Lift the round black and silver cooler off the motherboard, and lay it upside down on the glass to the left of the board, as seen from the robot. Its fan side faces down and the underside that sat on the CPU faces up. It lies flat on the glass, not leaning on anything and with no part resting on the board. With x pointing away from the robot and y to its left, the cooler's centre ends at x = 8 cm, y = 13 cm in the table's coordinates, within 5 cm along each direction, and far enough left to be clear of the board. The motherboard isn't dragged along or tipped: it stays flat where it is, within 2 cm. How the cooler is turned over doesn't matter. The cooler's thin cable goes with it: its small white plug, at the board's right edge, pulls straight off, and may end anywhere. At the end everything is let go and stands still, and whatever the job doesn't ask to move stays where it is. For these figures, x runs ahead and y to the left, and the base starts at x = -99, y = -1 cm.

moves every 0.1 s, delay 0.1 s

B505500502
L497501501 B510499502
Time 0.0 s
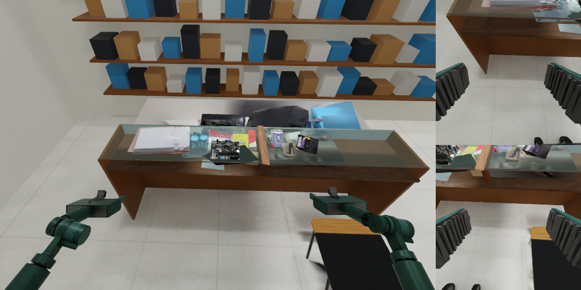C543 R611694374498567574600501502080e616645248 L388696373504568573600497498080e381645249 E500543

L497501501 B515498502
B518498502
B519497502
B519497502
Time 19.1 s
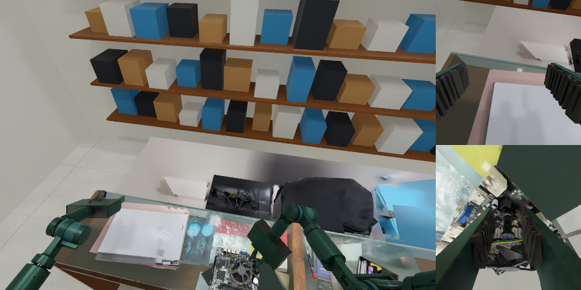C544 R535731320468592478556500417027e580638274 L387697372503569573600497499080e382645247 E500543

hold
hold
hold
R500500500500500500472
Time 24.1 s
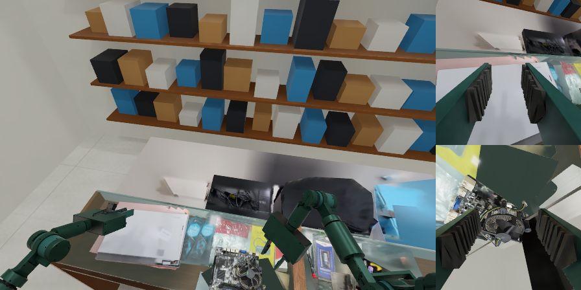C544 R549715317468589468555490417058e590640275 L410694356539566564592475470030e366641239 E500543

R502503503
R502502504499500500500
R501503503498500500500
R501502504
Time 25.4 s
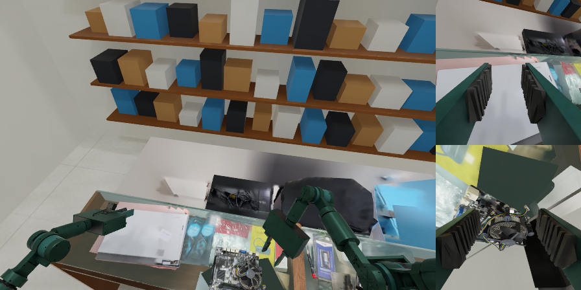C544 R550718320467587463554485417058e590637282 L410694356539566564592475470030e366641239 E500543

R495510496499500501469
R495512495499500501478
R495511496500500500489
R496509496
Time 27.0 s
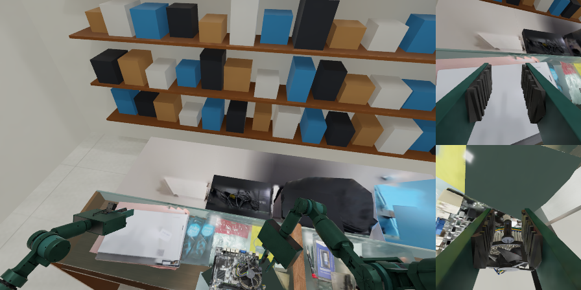C544 R546730316466586462554485417027e588637282 L410694356539566564592475470030e366641239 E500543

R499503499
R498501498
R497500498
R497500498
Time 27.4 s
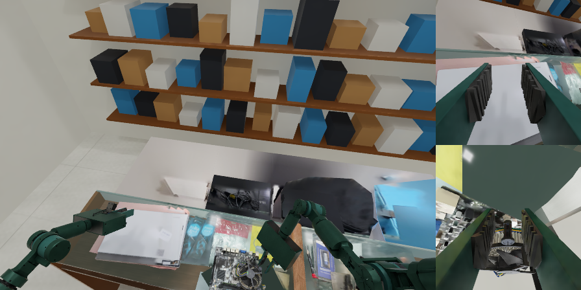C544 R545730315466586462554485417027e587637282 L410694356539566564592475470030e366641239 E500543

R496500498
R496499497
R498499498
hold
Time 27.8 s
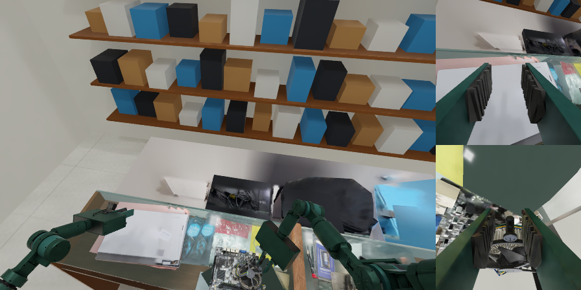C544 R543730315466586463554485417027e587637281 L410694356539566564592475470030e366641239 E500543

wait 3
R499501498
R497501497
R497500497
R497500497
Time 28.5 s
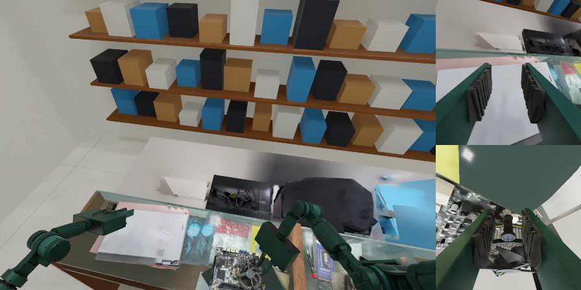C544 R542730314466586463554485417027e586637281 L410694356539566564592475470030e366641239 E500543

R498501497
hold
hold
hold
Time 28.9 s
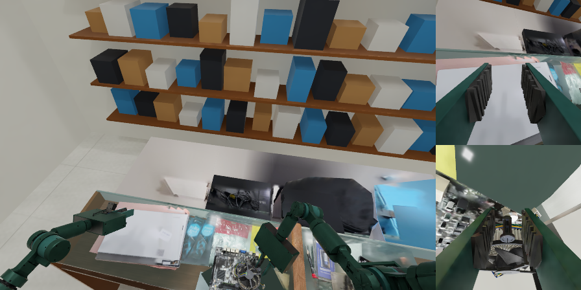C544 R542730313466586462554485417027e586637280 L410694356539566564592475470030e366641239 E500543

hold
R500500500500500500473
R500500500500500500473
R500500500500500500483
R500500500500500500489
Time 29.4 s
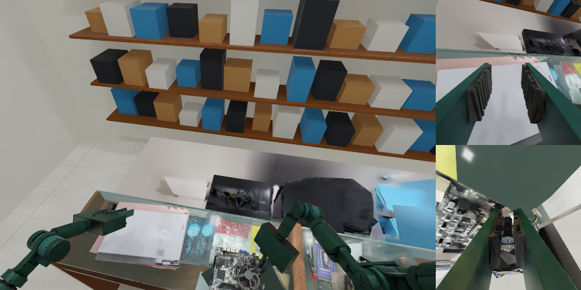C544 R542731313466586463554485417011e586637280 L410694356539566564592475470030e366641239 E500543

R500500500500500500489
R500499500500500500489
R500500500
hold
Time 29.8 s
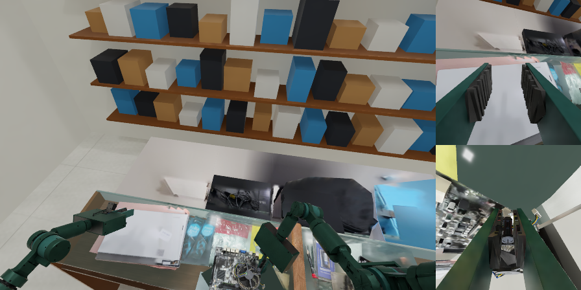C544 R542730313466586463554485417011e586637280 L410694356539566564592475470030e365641239 E500543

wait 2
R500496500 L503500498500501499500
R500493500 L506500496500502498500
R500493500 L506499495500502499500
R500494500 L505499496500502499500
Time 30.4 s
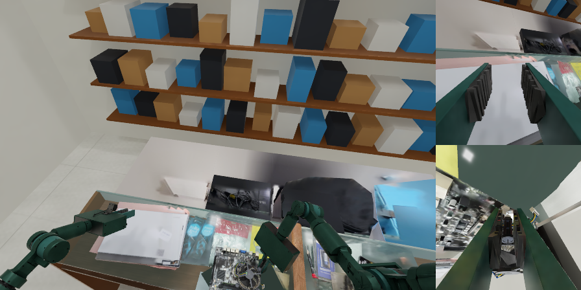C544 R542728313466586463554485417011e586638279 L412694355541565564591474468030e365641238 E500543

R499495500 L504500497
R499495500 L504500497499502499500
R500495500 L504500497
R500495499 L503499497500501499500
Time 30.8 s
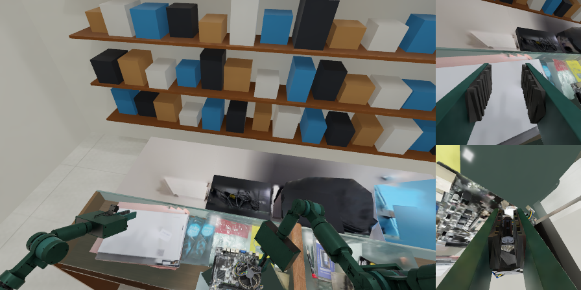C544 R542726313466586463554485417011e586638278 L414694353544565562590472466030e363640238 E500543

R500496499 L503499497500501498500
R499496500 L503500498
R499496500 L503500498500501499500
R500496500 L504500497500502499500
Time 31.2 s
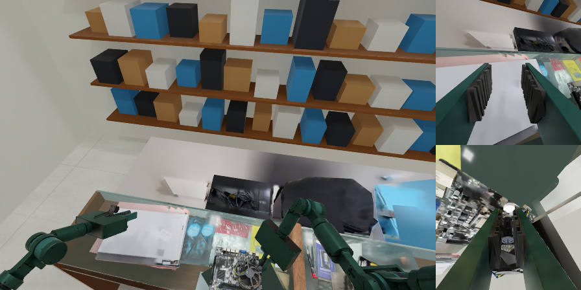C544 R542724313466586463554485417011e586638277 L416693352546564561589470465030e362640238 E500543

R500495500 L504499497
R499495500 L503499498500501499500
R500496499 L503500497500502499500
R500496499 L503500497
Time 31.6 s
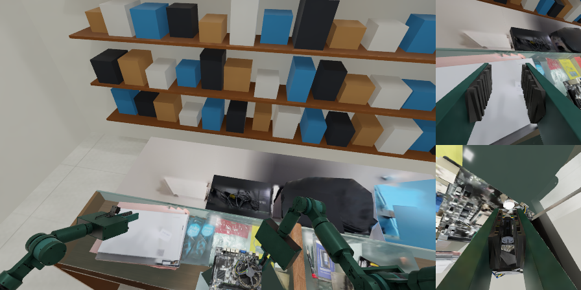C544 R542722313466586463554485417011e586639277 L417693351548564560587469462030e361640238 E500543

R500497500 L503500498500501499500
hold
hold
hold
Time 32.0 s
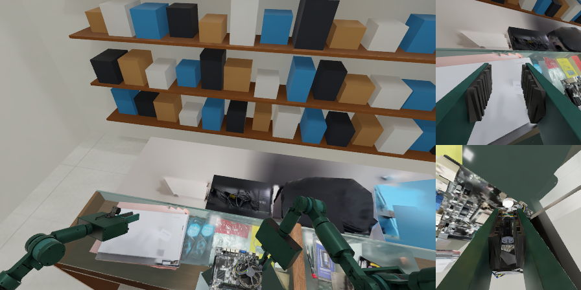C544 R542722313466586463554485417011e586639276 L418693351549563560587469461030e360639238 E500543

hold
R500495500 L505499497499502499500
R500491501 L510498493499504497500
R500490501 L511499492500504497500
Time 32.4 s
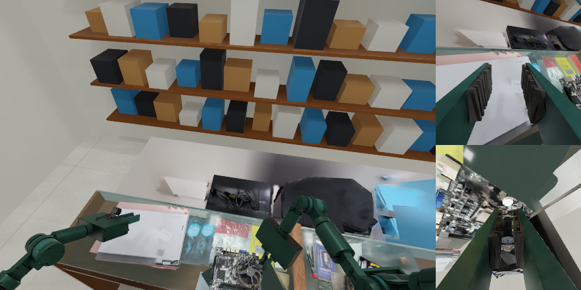C544 R542720313466586463554485417011e586639276 L420693349552563557585466459030e359639238 E500543

R500490501 L511499492500504497500
R500490501 L511499491499504497500
R500491501 L510498492499504497500
R499491500 L511498492500504497500
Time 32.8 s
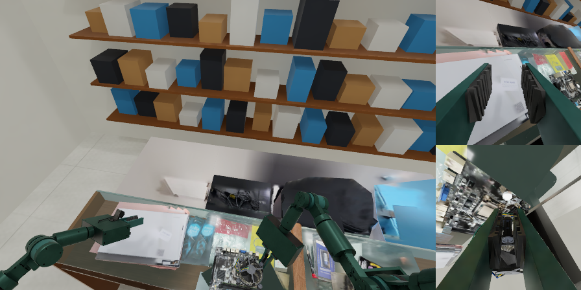C544 R542715314466586463554485417011e586639276 L425692345559561554581462454030e357638239 E500543

R499490500500499501490 L511498492500504496500
R500489501 L511499491499504496500
R500489501501500500490 L511499492499504497500
R499491501 L510499493500504497500
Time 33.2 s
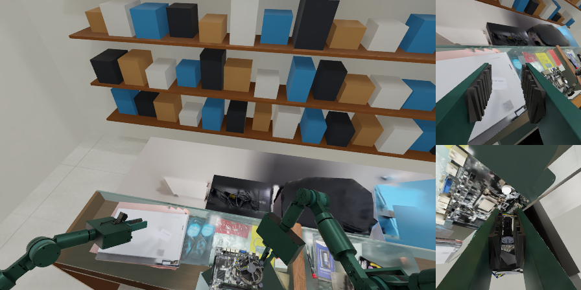C544 R542711314466586463554486417011e586639275 L430692341565558549575458449030e354637240 E500543

R498492501505498503490 L509498492500504497500
R497491502509496505490 L510498492499504497500
R496491501509495505490 L511498492499504497500
R496491501510495506490 L511498492500504497500
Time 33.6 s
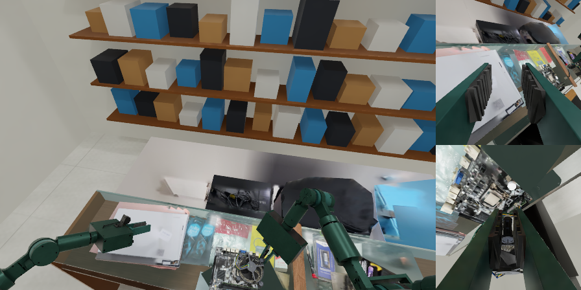C544 R540707315462588470559498419011e588641270 L435691338571555545570454445030e352636241 E500543

R496492502511496507490 L511499492500504497500
R495492501510496507490 L511499492499504497500
R495492501511495506490 L511498492499504497500
R496492502511495506490 L510498492499504497500
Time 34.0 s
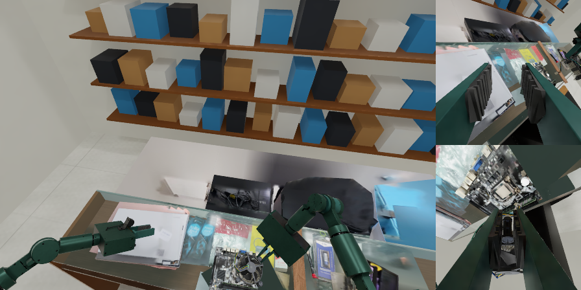C544 R538703316455587482564518425011e591643263 L440690334576552540564451441030e351635243 E500543

R496491501510495506490 L510498492499504497500
R495491502511495506490 L511498493500504497500
R495492502511495507490 L511499492500504497500
R496492501511496507490 L511499492499504496500
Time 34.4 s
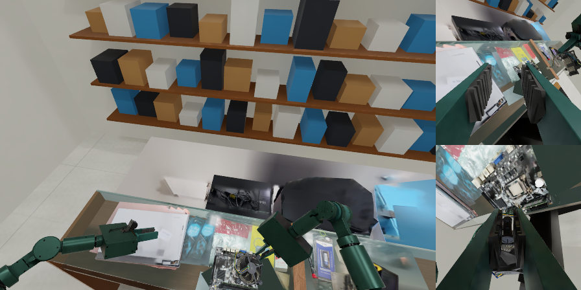C544 R535699316447584492567536435011e594645256 L444689331580549535558449437030e352636244 E500543

R496491501511496506490 L511498492499504496500
R495491502510495506490 L511498492499504497500
R495491502510495507490 L511498492499504497500
R495491502511496507490 L511498492500504497500
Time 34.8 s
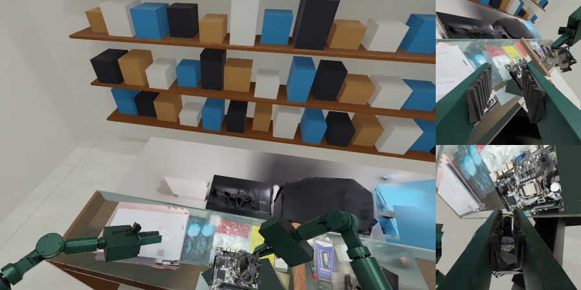C544 R533694317438579502567553448011e598646250 L449689327585545529552445434030e353636246 E500543

R496491502511496506490 L511498492500504497500
R496491501510495506490 L511498492499504497500
R495491501510495507490 L511498492499504497500
R495491502511496507490 L511498492500504497500
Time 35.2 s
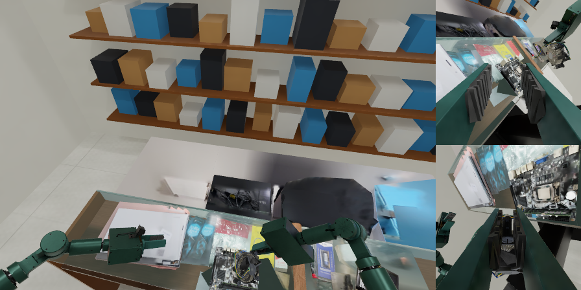C544 R531690318430571509564568463011e602646244 L453688324588541523545443431030e355637247 E500543

R496491502511496506490 L511498492500504496500
R496491502510496506490 L511498492499504496500
R495491501510496507490 L511498493499504497500
R494492501511495507490 L511498493500504497500
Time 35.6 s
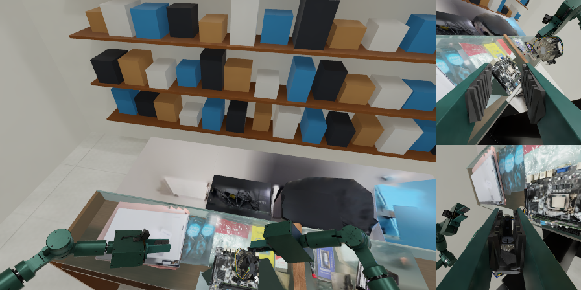C544 R529686320422561516558579481011e606646240 L458688320591537517537440429030e358639248 E500543

R494493501511495507490 L511498492499504497500
R493493501510496507490 L511498492499504497500
R492493501510496507490 L511498492500504497500
R492492501510495507490 L511498492499504497500
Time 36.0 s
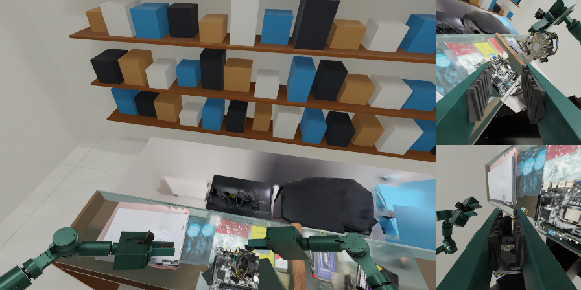C544 R526683320415549520550587499011e608645238 L463687316594533511530438427030e361640250 E500543

R493492502511495506490 L511498492499504497500
R493493502511496507490 L511498492500504496500
R493493501510496507490 L511498492500504496500
R492492501510495507490 L511498492499504497500
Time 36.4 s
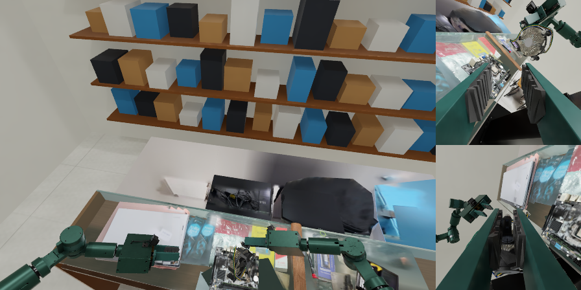C544 R523680320409537520541590518011e609645238 L468686312596528505522436426030e365641251 E500543

R492492501511495507490 L511498492499504497500
R493492502510496507490 L511497492500504497500
R493492502510496507490 L511497492500505497500
R492492501511495507490 L510498492500505497500
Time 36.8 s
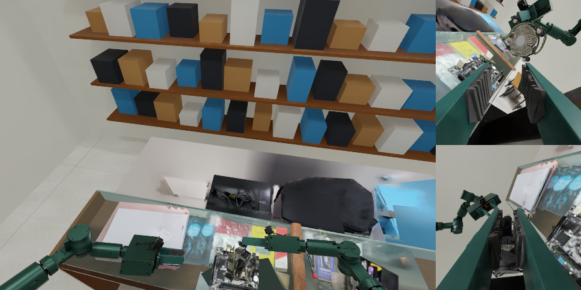C544 R520677321405524519530588536011e607645240 L472685309597524499515435425030e368642253 E500543

R492492501510495507490 L510498493499504497500
R496495501505498504490 L507499496
R496495501505498503490 L506499496500502498500
R495494501508496505490 L507499494500503497500
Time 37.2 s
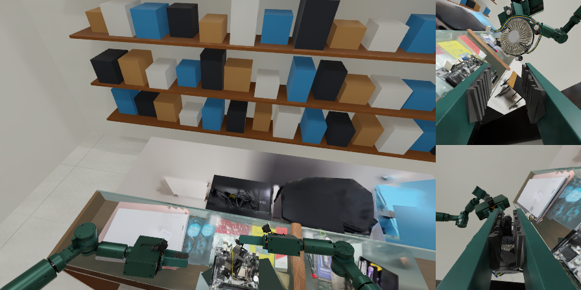C544 R518674321402515516521585549011e605646243 L475685307598520494509434425030e372642255 E500543

R496495502506497505490 L507498495
R496496501506497504490 L507499497500502499500
R495495500507497504490 L507500497
R496495501505498503490 L506499498500501499500
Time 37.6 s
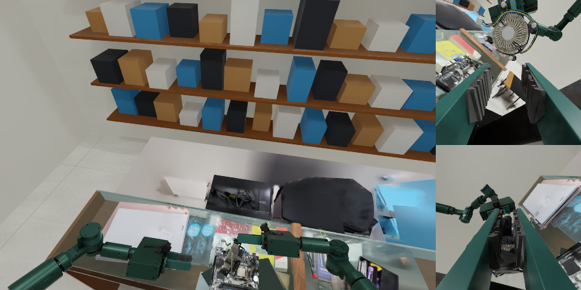C544 R516672321401507512513580558011e604646247 L478684305598518491505434425030e374643256 E500543

R497496501504498503490 L505500498
R497496501505498503490 L506501499
R496496501504498503490 L506501499
R497497500504498503490 L505500499
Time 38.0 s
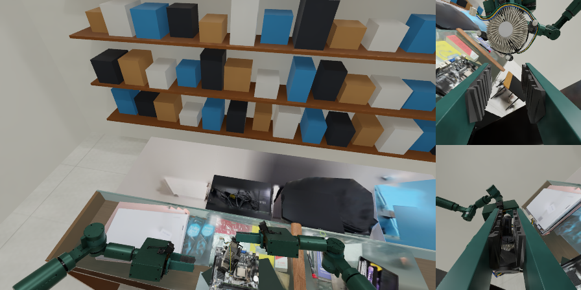C544 R514671321400502509507576564011e602646250 L481684304598517490504434425030e376643256 E500543

R497497501504498503490 L504500500
R497497501503498502490 L504501500
R498497501503499502490 L505501500
R498498500503499502490 L505501500
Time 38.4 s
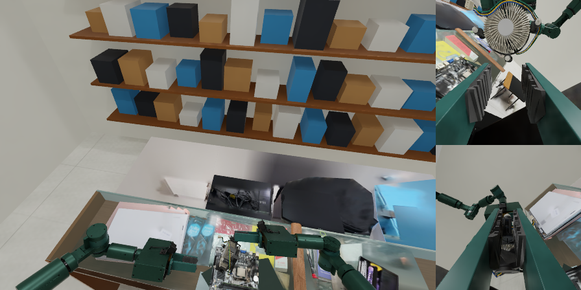C544 R513670321400498507503573569011e601645254 L483685304598517490504434425030e377643257 E500543

R498498500503498502490 L504501499
R498497501503498502490 L504500499
R498497501503499502490 L504500500
R498497500503499502490 L505501500
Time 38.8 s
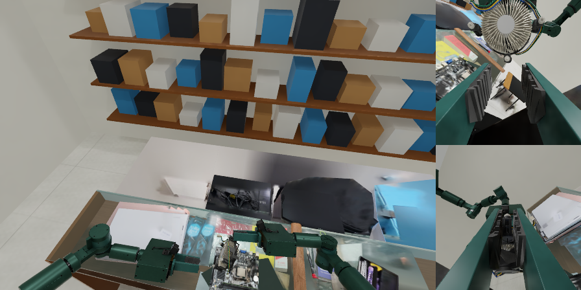C544 R512669321400494504499569572011e600645256 L485685304598517490504434425030e379644257 E500543

R498498500503498502490 L505501500
R498498501503498502490 L504501500
R499498501 L502500500
hold
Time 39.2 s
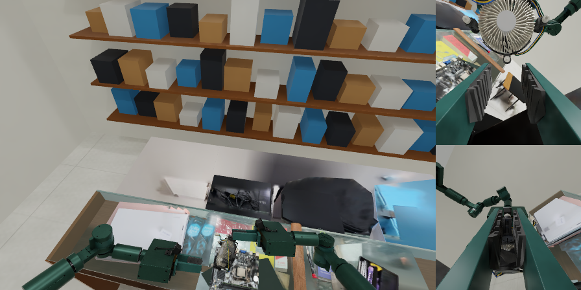C544 R511668322400492502496566575011e599645259 L486685304598517490504434425030e380644257 E500543

hold
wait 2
L505502499
L510503499
L511502499
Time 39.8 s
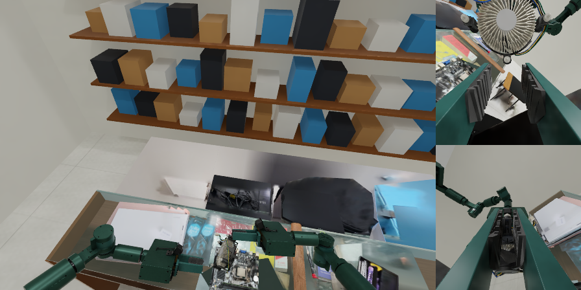C544 R512668322400492502496567575011e599645259 L488686303598517490504434425030e381644257 E500543

L510501499
L509502499
L508502499
L507501499
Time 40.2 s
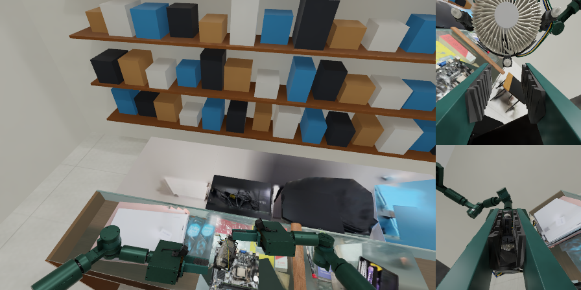C544 R511668322400492502496567575011e599645259 L492687303598517490504434425030e384644257 E500543

L506501499
L506501500
L505501500
L505501500
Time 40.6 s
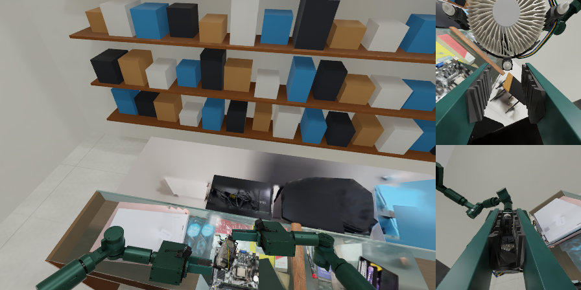C544 R511668322400492502496567575011e599645259 L495687303598517490504434425030e386644258 E500543

L505501499
L504500499
L504500500
L505501500
